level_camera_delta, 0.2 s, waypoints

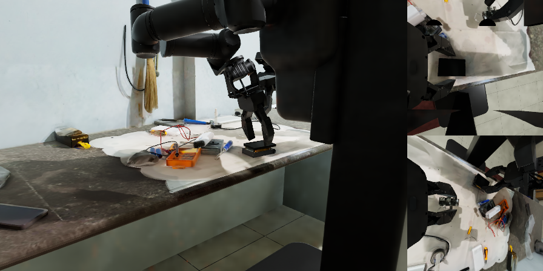R 201 260 1305, -34 84 -43, -78 0 62, 42. L 186 308 1095, 23 97 12, 51 -1 -86, 78. Camera 351, 0 25 97, 100 0 0

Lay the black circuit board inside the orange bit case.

R500500500500500500493 L492471500501499501494
